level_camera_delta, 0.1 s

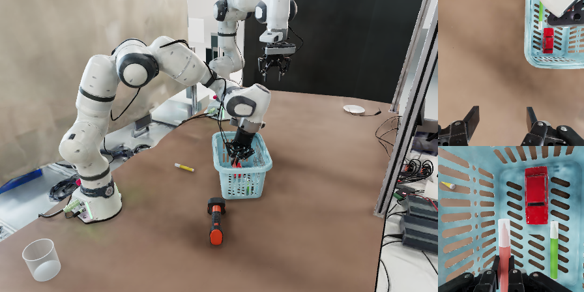R 67 726 1110, -28 96 1, 96 28 7, 14. L 243 435 1351, 0 100 0, -100 0 -8, 63. Camera 857, 0 50 86, 100 0 0

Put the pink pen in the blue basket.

R495547487497499497486 L500500500500500500499
